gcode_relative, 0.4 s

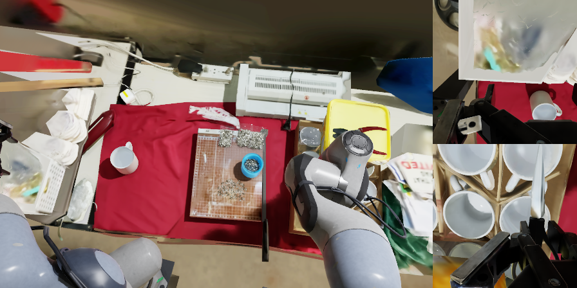R 419 -232 165, -1 1 -100, -21 98 1, 29. L 219 622 350, 0 0 -100, 97 25 0, 88. Camera 70 6 1212, 35 9 -93, 25 -97 0

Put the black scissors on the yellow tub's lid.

T1 G91 G1 X0.0 Y0.4 Z0.1 A0.0 B0.0 C0.0 S0.0
